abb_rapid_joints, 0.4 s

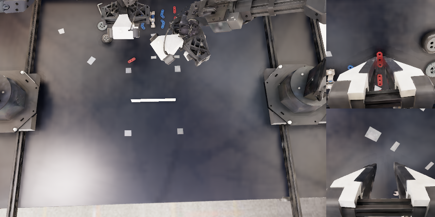R joints -22 14 22 -3 52 -52, 148 -107 55, 3 3 -100, 85 53 4, 26. L joints 34 32 0 0 58 123, 258 80 17, -1 0 -100, -1 100 0, 8. Camera -232 -22 785, 25 -1 -97, -3 -100 0
T_ROB_R: MoveAbsJ [-21.9,14.1,21.8,-2.5,52.0,-51.7], vmax, fine, tool0;
T_ROB_R: g_MoveTo 26.4;
T_ROB_L: MoveAbsJ [33.8,32.4,-0.1,-0.1,58.1,123.3], vmax, fine, tool0;
T_ROB_L: g_MoveTo 8.3;

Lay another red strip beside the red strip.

T_ROB_R: MoveAbsJ [-22.0,14.2,22.2,-2.5,51.7,-51.8], vmax, fine, tool0;
T_ROB_R: g_MoveTo 27.4;
T_ROB_L: MoveAbsJ [33.7,32.1,0.2,-0.1,57.5,123.4], vmax, fine, tool0;
T_ROB_L: g_MoveTo 1.1;
